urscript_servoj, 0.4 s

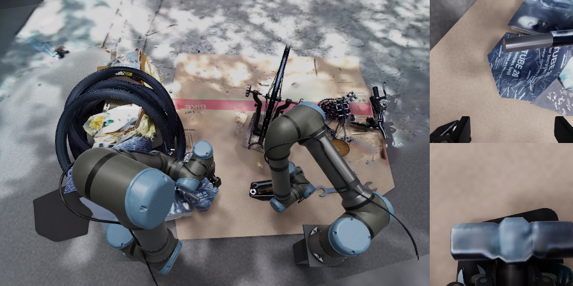R joints -53 -160 -134 19 78 113, 369 -340 30, 6 -23 -97, -97 -25 0, 33. L joints -113 -100 -141 -28 89 -164, 283 112 321, 0 0 -100, 64 77 0, 87. Camera -152 46 1423, 50 3 -86, 3 -100 -2
servoj([-0.9219, -2.7885, -2.3322, 0.3390, 1.3648, 1.9655]) # right
rq_move(158) # right
servoj([-1.9778, -1.7479, -2.4572, -0.4881, 1.5479, -2.8555]) # left
rq_move(1) # left

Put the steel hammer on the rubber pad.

servoj([-0.9091, -2.7854, -2.3324, 0.3333, 1.3657, 1.9785]) # right
rq_move(114) # right
rq_move(0) # left
